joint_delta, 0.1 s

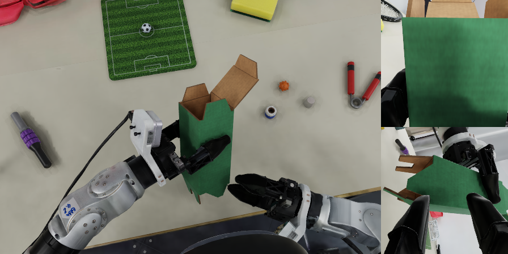R joints 8 -53 7 -19 -42 -47 -17, 193 -68 121, 47 87 13, 10 -20 97, 38. L joints -39 49 -30 -24 -88 22 -6, 277 -34 174, 40 -92 0, -78 -34 53, 64. Camera 103 28 672, 34 -7 -94, -20 -98 0

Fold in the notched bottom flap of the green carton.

R503500502498500499500499 L559467527462471440571459
